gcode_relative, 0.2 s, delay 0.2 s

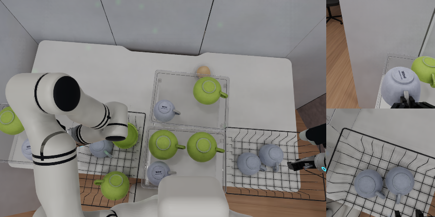R 207 -377 193, 5 5 -100, 40 -92 -2, 29. L 184 433 254, -14 76 -63, 98 22 4, 8. Camera 104 59 1032, 29 3 -96, 9 -100 0

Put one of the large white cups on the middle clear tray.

T1 G91 G1 X-1.7 Y-2.4 Z-10.0 A-0.2 B0.9 C-1.7 S29.3
T2 G91 G1 X-0.4 Y0.4 Z-12.4 A0.3 B0.0 C-0.1 S0.0
